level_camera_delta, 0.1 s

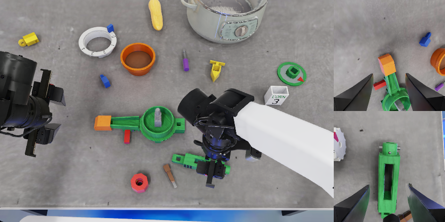R 115 636 205, 6 100 -1, -24 1 -97, 45. L -225 544 274, 14 91 40, 19 -42 89, 41. Camera 706, 1 89 46, 100 -2 0

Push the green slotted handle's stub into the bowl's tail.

R503520499499500499499 L500499501501500500501
